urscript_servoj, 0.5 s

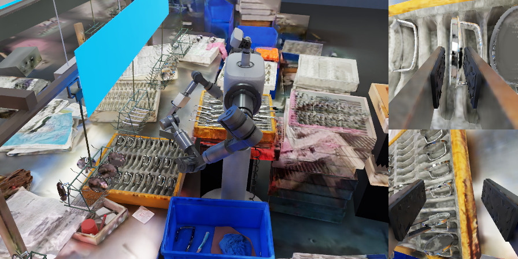R joints 111 -72 -90 -114 40 93 33, 456 -268 312, 56 39 -73, -11 -84 -53, 56. L joints 44 103 133 69 -32 -83 -134, 417 -105 212, 19 -44 -88, -97 3 -23, 17. Camera 36 1616 1520, 11 -82 -56, -99 -14 0
servoj([1.9313, -1.2649, -1.5695, -1.9851, 0.6908, 1.6254, 0.5673]) # right
rq_move(103) # right
servoj([0.7758, 1.7920, 2.3175, 1.2006, -0.5569, -1.4422, -2.3384]) # left
rq_move(208) # left

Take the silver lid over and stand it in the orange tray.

rq_move(102) # right
servoj([0.7662, 1.7441, 2.2709, 1.3877, -0.5842, -1.6071, -2.3791]) # left
rq_move(142) # left
